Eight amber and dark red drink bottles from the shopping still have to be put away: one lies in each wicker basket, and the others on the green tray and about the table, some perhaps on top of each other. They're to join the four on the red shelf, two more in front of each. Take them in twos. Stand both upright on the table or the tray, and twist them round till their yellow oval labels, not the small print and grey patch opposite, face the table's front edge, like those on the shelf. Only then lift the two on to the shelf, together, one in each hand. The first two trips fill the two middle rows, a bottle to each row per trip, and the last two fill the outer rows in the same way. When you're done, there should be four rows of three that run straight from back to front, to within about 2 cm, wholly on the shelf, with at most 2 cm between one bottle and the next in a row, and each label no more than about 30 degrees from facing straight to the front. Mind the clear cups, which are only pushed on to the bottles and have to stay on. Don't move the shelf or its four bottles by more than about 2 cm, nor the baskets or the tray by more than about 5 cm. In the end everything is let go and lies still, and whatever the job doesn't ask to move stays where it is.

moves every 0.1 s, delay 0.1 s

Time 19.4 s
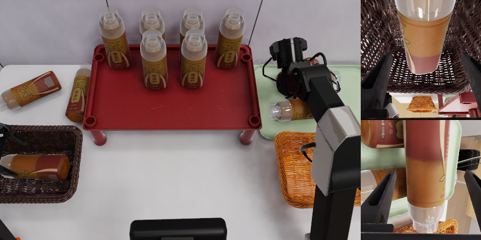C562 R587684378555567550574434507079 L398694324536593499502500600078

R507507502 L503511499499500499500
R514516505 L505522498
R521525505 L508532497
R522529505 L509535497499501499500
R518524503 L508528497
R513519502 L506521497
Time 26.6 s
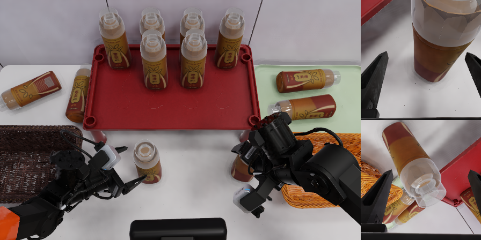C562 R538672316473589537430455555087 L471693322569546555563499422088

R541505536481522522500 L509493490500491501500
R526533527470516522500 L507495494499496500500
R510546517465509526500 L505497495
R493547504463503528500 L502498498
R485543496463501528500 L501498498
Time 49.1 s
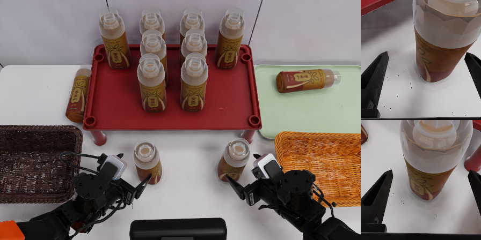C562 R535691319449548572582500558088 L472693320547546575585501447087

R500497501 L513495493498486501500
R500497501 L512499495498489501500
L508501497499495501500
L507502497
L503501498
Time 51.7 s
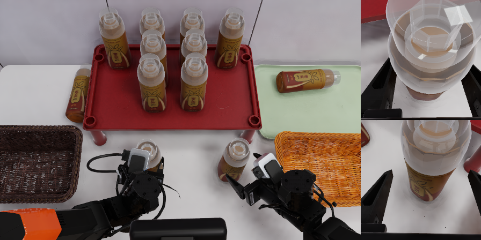C562 R535690320449547572581500558088 L480691326522547586597502474063

L498497496501533498490
L495496498500532498490
L492497501500529499490
L493497504500529499490
L495498505499530499490
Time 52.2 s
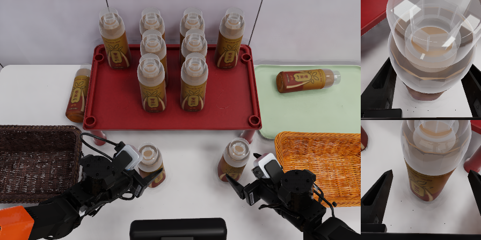C562 R535690320449547572581500558088 L482691323569546556563500422063

L496501505499528500490
L499501506499526501490
L501502506499519502490
L502503506499513501490
L501503504500506501525
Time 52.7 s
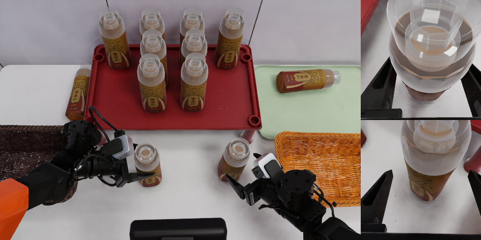C562 R535690320449547572581500558088 L481691322586547519521499402063

L501503504499501501525
L501502502499500501518
L500501501
hold
hold
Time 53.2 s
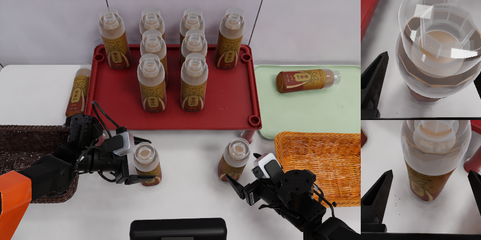C562 R535690320449547572581500558088 L482691323587547515518499402087

hold
hold
hold
L491499499500491499500
L482498499500481497500
L480495491502473497500
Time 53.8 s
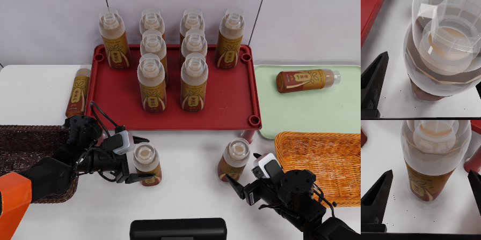C562 R535690320449547572581500558088 L480692324585548523527498404087

L482491487503468498500
L492491483503470499500
L500491482504474500500
L507493485503479500500
L511495487501482499500
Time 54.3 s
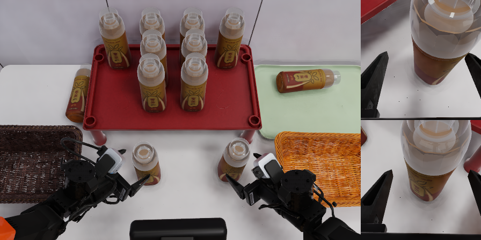C562 R535690320449547572581500558088 L472692321558548566575500433088

L512498490500486499500
L512500492499490500500
L508502495499496501500
L506502497
L502501498
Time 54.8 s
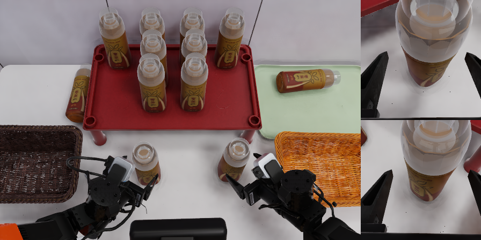C562 R535690320449547572581500558088 L475691319543547577587501451088

hold
hold
hold
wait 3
R495500509500503500500 L504500508500497499500
R490500518500506500500 L509500515500494500500
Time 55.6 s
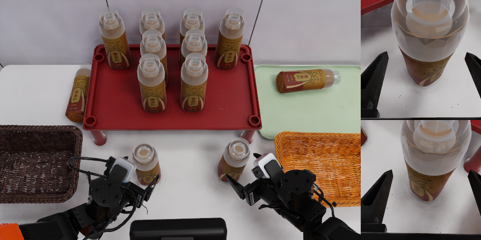C562 R535690320450547572582500557088 L476691319543548577587500451088

R488502520500506500500 L510502517500493501500
R489504518499505500500 L509504515499494501500
R494505510499503499463 L505505508499497501462
R497503504499501499463 L502504503499499501462
R499502501499501500476 L500502501499500500475
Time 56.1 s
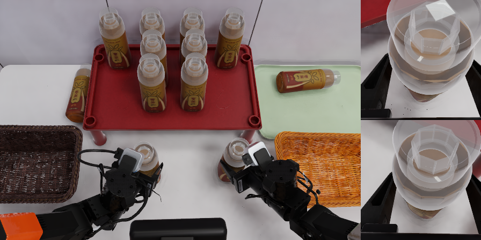C562 R531690327455547576586500551069 L479691325537547580591500458069

R500501501500501500488 L500501501500500500487
R500500501500501500488 L500501501500500500487
R500501501500501500488 L500501500500500500487
hold
hold
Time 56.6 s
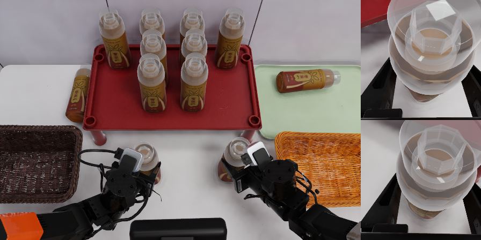C562 R531690327455547576586500550063 L479691325536547580591500458063

R499491503499500501490 L492491504500498500490
R497480505499499503490 L484481508500496499490
R492458508498499508490 L482458511500495494490
R490438511499499512490 L485433513502496488490
R489414514502499517490 L493405514505500481490
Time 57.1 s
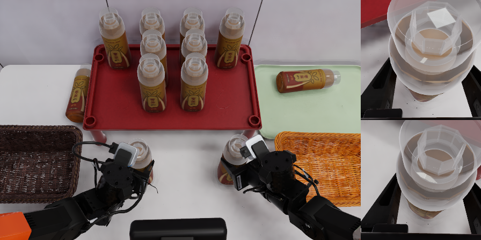C562 R530687327455555570586507550063 L474688326533554578592501461063

R490405514503500520490 L494389515508502478490
R498418531507501511490 L481411535511499491490
R505432549511503502490 L470437555513496504490
R512458567510505495490 L461466570508492509490
R512478575509504491490 L460483573503492509490
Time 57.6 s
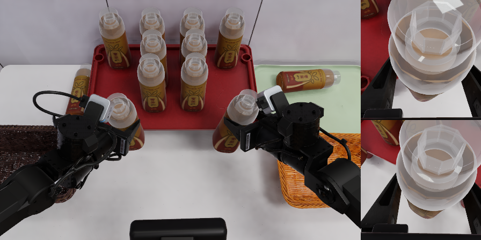C562 R529656341450547572586517549063 L467658340538546580591498458063

R511492577507502491490 L466488576502496505490
R509496576506501493490 L474488576503500500490
R501503565505498496490 L490496569503504497490
R493510555504496498490 L501506560502506496490
R491512539502496499490 L506511543501506497490
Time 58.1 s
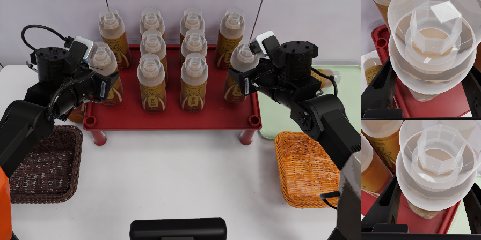C562 R533657373458549576588502548063 L455658371537550578590502457063

R492507529503497500490 L504509532501504498490
R495495515504498501490 L500496518503502498490
R498490507504499501490 L499494508503500499490
R499489502504499501490 L499494502
R500489501504499501490 L499493501
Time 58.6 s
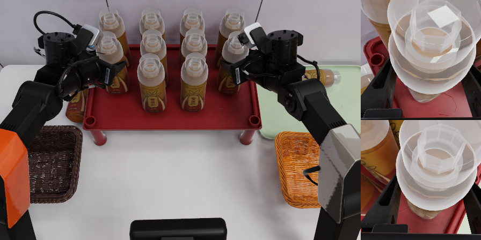C562 R530663382456550574586501551063 L457663381543550575587499451063

R500489501504499501490 L499493501
R500489500503499501490 L499493501
R500489500503499501490 L499493501
R500490501503500501490 L499494501
R499490501503500501490 L499494501
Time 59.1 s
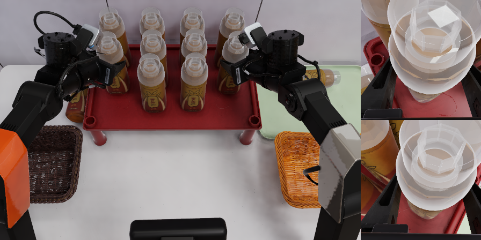C562 R530663382455550574586501551063 L457663381543550575587499451063

R500491500 L499494501
R500492500 L499494500
R500495500 L500494500
L500495500
L501495500
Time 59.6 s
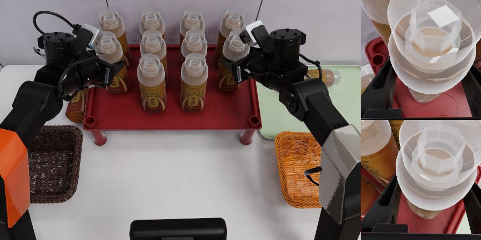C562 R530660382455548575586500551063 L457663382542550576588499452063

L501495500
L500496499
L500496499
L500497499
hold
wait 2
